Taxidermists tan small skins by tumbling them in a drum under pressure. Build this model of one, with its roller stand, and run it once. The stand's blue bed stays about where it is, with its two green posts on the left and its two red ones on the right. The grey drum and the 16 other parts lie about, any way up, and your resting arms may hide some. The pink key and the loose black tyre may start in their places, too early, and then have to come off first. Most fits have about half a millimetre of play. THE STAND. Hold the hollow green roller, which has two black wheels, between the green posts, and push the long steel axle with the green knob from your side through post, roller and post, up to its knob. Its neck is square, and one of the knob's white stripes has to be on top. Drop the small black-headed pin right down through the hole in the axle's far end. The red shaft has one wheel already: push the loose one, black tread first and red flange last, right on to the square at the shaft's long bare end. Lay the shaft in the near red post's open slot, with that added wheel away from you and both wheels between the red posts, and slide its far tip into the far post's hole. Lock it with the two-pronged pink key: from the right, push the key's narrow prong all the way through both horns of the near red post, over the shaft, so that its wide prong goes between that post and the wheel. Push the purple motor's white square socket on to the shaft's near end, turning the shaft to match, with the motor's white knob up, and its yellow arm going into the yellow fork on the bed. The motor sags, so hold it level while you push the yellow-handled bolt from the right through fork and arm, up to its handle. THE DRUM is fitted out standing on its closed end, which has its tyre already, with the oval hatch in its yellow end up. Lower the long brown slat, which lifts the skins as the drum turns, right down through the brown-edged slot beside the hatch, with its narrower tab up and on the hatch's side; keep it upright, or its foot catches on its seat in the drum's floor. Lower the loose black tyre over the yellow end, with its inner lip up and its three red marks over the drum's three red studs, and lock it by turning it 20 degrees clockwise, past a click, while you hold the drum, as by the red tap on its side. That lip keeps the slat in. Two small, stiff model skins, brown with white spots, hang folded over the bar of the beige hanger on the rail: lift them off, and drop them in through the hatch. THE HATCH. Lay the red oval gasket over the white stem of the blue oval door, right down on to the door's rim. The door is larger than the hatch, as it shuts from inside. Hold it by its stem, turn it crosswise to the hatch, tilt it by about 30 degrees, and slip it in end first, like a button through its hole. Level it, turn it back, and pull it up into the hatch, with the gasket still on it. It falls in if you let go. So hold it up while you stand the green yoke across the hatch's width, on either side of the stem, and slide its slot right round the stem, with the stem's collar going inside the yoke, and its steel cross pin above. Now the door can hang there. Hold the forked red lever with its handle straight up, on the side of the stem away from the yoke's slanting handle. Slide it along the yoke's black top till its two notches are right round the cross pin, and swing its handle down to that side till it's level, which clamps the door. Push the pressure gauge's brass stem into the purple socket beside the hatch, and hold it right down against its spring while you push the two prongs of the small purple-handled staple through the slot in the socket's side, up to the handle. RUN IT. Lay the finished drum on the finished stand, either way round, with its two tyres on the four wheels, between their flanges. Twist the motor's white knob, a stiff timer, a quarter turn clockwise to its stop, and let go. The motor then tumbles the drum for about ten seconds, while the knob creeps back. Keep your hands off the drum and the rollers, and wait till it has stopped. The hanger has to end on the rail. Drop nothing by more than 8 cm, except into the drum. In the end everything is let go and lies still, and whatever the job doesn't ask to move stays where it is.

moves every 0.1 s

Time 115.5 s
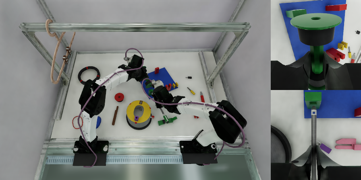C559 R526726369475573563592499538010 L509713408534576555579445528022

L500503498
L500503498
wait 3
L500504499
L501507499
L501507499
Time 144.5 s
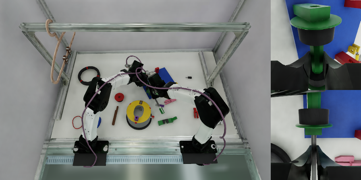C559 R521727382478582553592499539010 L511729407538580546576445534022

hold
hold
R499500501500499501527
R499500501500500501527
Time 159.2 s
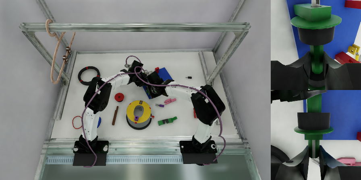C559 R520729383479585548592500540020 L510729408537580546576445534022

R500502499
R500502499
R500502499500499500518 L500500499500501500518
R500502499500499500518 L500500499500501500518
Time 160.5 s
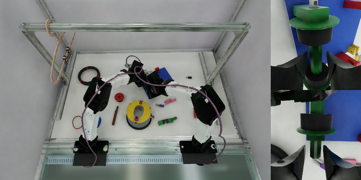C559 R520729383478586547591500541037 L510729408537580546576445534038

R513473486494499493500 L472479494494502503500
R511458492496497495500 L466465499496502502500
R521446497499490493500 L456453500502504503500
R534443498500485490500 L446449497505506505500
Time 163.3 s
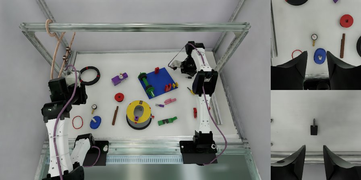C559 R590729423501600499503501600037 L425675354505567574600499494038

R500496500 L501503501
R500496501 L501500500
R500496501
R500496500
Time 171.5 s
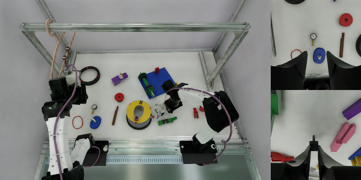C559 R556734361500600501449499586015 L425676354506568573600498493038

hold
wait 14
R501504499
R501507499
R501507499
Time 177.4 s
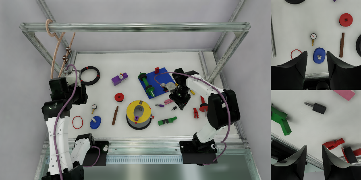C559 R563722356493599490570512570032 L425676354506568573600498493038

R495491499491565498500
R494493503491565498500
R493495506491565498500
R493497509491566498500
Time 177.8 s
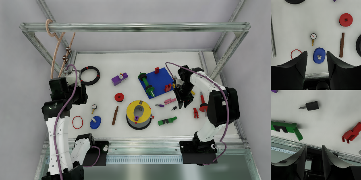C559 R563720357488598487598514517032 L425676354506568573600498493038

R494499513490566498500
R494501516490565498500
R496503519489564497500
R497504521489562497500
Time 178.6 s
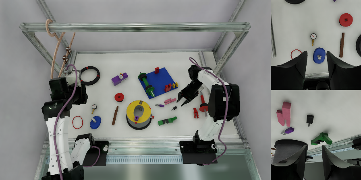C559 R563723363478596485561502421032 L425676354506568573600498493038

R500517515500518499500
R499523505500509499500
R499521500499504499500
R500516498
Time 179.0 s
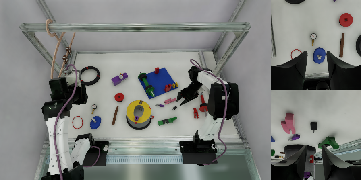C559 R562727365477596485553500415032 L425676354506568573600498493038

R501509501
R501506502
R501506501
R501506500
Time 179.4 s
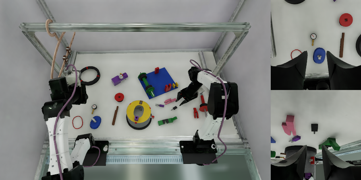C559 R562728365477596486552500415032 L425676354506568573600498493038

R501505500
R501504499
R501502500
R502502499
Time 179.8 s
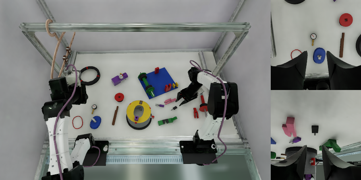C559 R562728365477596487552501414032 L425676354506568573600498493038

R502501499
hold
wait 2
R499508499
R498515498500501499500
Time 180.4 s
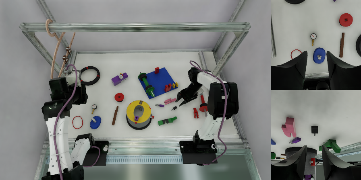C559 R562729365477596487552500414032 L425676354506568573600498493038

R498517498
R498517499
R498515502
R498514503
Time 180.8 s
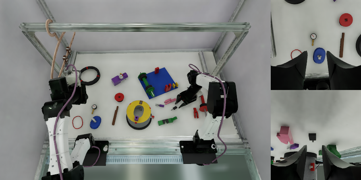C559 R562734364477596486550499414032 L425676354506568573600498493038

R498511502
R497509502
R497508502
R497510501
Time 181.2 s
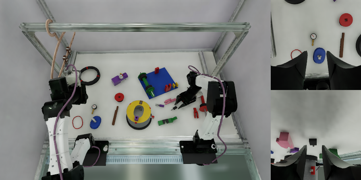C559 R562737364477596487550500413032 L425676354506568573600498493038

R496511500
R496508500
R496505501
R497502501
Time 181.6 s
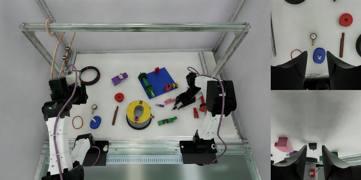C559 R562739364477596487550500413032 L425676354506568573600498493038

R497501501
R497501500
R498501499
R498501499
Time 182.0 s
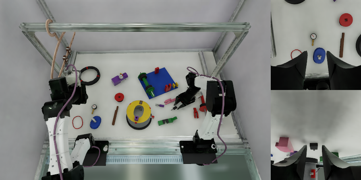C559 R561739364477597487550500413032 L425676354506568573600498493038

hold
hold
hold
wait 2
R500500500500500500474
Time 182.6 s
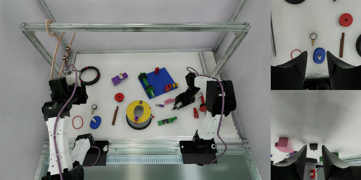C559 R561740364478597487550500414028 L425676354506568573600498493038

R500500500500500500474
R500500500500500500482
R500500500500500500492
R500500500500500500492
R500500500500500500492
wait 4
R501489498500498500490
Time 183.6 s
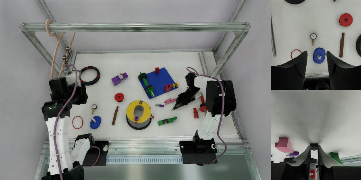C559 R561740364478597487550500414015 L425676354506568573600498493038

R502478496501496499490
R503470502512487497490
R503462510525478495490
R499456526537469493490
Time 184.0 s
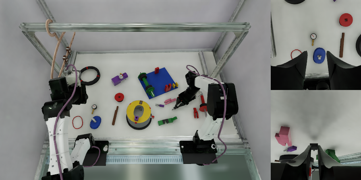C559 R561734364481598494559507419015 L425676354506568573600498493038

R496457535541465491490
R488455552544462489490
R482451566547461487490
R473440575548463487490
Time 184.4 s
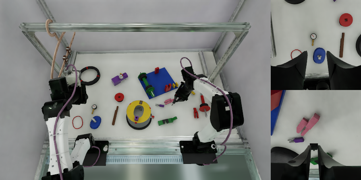C559 R556724373486596523584524451015 L425676354506568573600498493038

R466426584551465488490
R461415586552469489490
R458411581551472490490
R454406577551476491490
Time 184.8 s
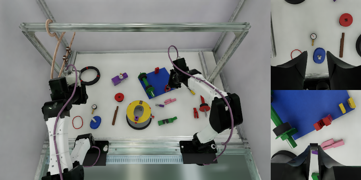C559 R544708392482583553596527491015 L425676354506568573600498493038

R449402576553478492490
R443406574553481494490
R438412573553483495490
R439431567549487497490
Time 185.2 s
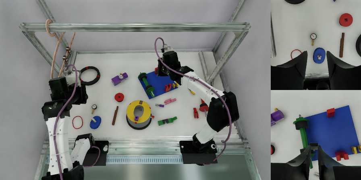C559 R526691408472557577596519521015 L425676354506568573600498493038

R442442563546489499490
R447462558542493501490
R451475554540495502490
R457490544535496503490
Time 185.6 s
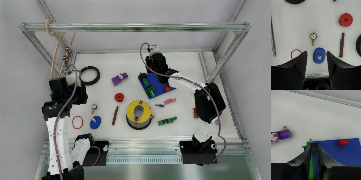C559 R510694421465537586593507535015 L425676354506568573600498493038

R462502534530496502490
R477513521521497502490
R488520514515499502490
R497520508510500501490
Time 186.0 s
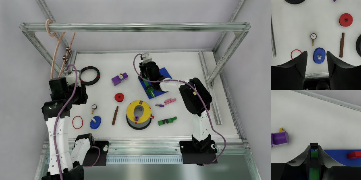C559 R503710424462530587592501539015 L425676354506568573600498493038

R500519506507500500490
R499503507507500501490
R500501505505500500490
R500495504505500500490
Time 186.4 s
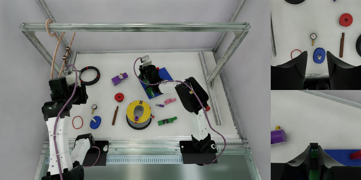C559 R502714425462528588592501539015 L425676354506568573600498493038

R501494504504500500490
R501494504504500500490
R501494504504500500490
R501494504504500500490
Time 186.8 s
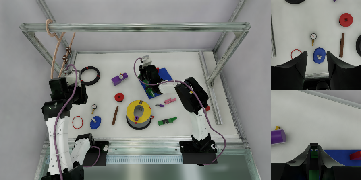C559 R502714425462527588592500539015 L425676354506568573600498493038

R501493504503500500490
R500493503
R500492503
R500493503
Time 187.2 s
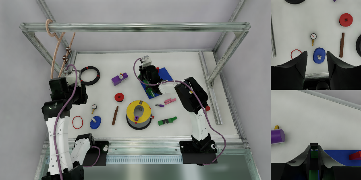C559 R502714425462527589592499540015 L425676354506568573600498493038

R500493503
R500493502
R500494502
R500495502
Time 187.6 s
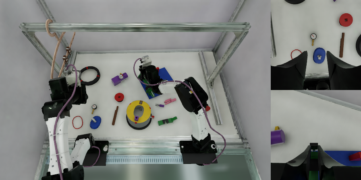C559 R502714425462526589592499540015 L425676354506568573600498493038

R500495502
R500495502
R500495502
R499495501
R499495501
R499496501
R500496501
R500496501
R499496501
R499496501
R499498501
R500501501499500500490
R500505500
R500507500498500499490
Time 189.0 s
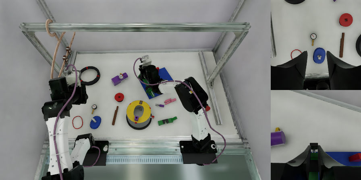C559 R502713426462525589592499540015 L425676354506568573600498493038

R500508499
R500508499
R500509499
R500509499
R500509499
R501510498
R501510498
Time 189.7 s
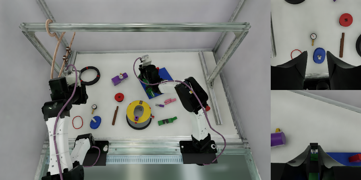C559 R502713426462525589592499540015 L425676354506568573600498493038

R501510498
R501508499
R501505499
R500504499
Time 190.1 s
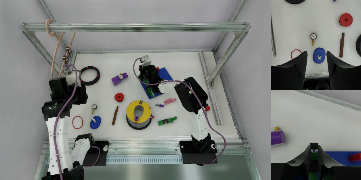C559 R502714426462526589592499540015 L425676354506568573600498493038

R500504499
R500504499
R501504499
R500504499
R500504499
R500504499
R500504499
R500503499
R500504499
R501504499
R501503499
R501503499
R500503499
R500503499
R500500500
R500496500500500500490
R500496499
R500496498
R501496498
R501496499
R501497499
R501497499
R501496499
R501497499
R501497499
R501497499
R501497499
R501497499
R501497499
R501497499
R501497499
R500493501
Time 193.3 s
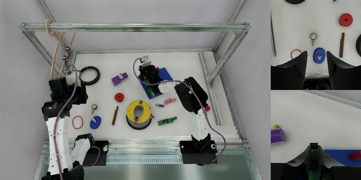C559 R502715425462528588592499540015 L425676354506568573600498493038

R500493501
R500493501
R501493501
R501493501
R500494501
R500494500
R500494501
R500494501
R499495501
R499496501
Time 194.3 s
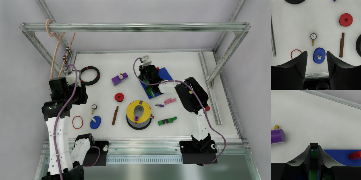C559 R502714425462528588592499539015 L425676354506568573600498493038

R499497501
R499497501
R499499501
R499500502
R499502502
R499503502500500501490
R499503502
R499504502
R498504501
R498504501
R498504501
R498504501
R498504501
R498504501
R498504501
R498505500
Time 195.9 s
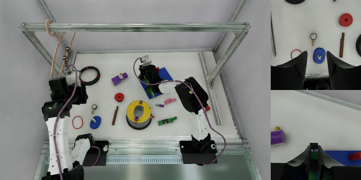C559 R502713425462527589592499539015 L425676354506568573600498493038

R498506500
R499506500
R499506500
R499505500
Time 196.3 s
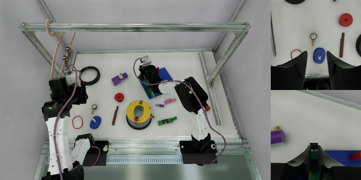C559 R502714425462527589592499539015 L425676354506568573600498493038

R499502500
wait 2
R500503500
R499506499
R500509499499500499490
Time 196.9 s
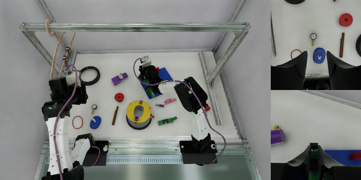C559 R502716425462528588592500539015 L425676354506568573600498493038

R500508499
R501506499
R501503500
R501501500
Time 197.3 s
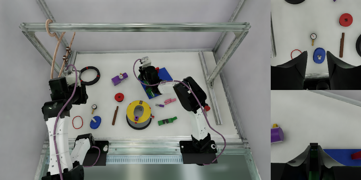C559 R502717425462528588592499539015 L425676354506568573600498493038

R501499500501500500490
hold
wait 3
R500499500501500500518
R500499500501500500518
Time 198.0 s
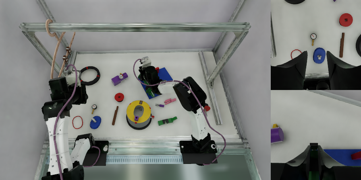C559 R502717426462528588592500539023 L425676354506568573600498493038

R500500500501500500516
R501502499
R501504498
R502505498
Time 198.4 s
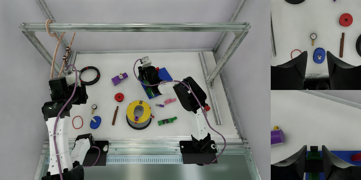C559 R502716426462526589592500539032 L425676354506568573600498493038

R501504499
R501503499
R500502499
R501502499
R501502499
R501502499
R501502499
R501502499
R501502500
hold
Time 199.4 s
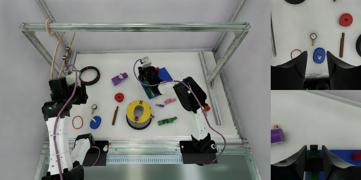C559 R502717426462527589592500539032 L425676354506568573600498493038

hold
hold
hold
hold
hold
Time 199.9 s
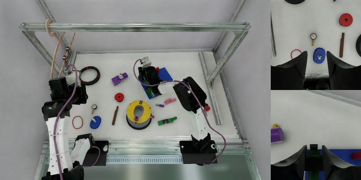C559 R502717425462528588592500539032 L425676354506568573600498493038

R502495494497500499500 L504502513501504501540
R505490488495499497500 L507504527502508503540
R516485487492500495506 L518516544500516504536
R527479487491501494506 L527530557497522505509
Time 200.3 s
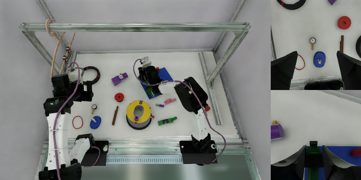C559 R504717423463533587592498540035 L428677361511568573599499485082

R548474491489503493505 L538547559494526506506
R565470496489505492500 L546555556493528507500
R582473497488507492500 L553559546494529507500
R589477494488508493500 L555558538496529506500
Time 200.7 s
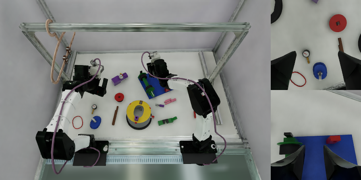C559 R523710424473544585594495533038 L442696376525578557591500459085

R587488484487507494500 L554560527496527506500
R584496477486506495500 L553562518495525505500
R581503468485506496500 L546557510495521504500
R578505464485506497500 L539550506496518503500
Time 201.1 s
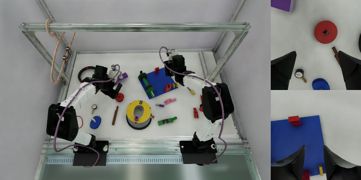C559 R552710420485557581597494523038 L457716381533585542579500438085

R575506456485507498500 L525542501497511502500
R571506452486507499500 L515537497496507502500
R566509445485507501500 L507525495497504501500
R563510441485507503500 L504515496498503500500
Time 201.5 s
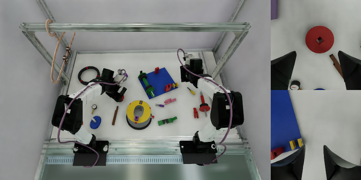C559 R576714407495569572599494512038 L461725381533587537575499434085

R556512435484508505500 L503508497
R551514430484508506500 L503506497
R541513429486508507500 L503506495
R534512431487508508500 L502506494498502500500
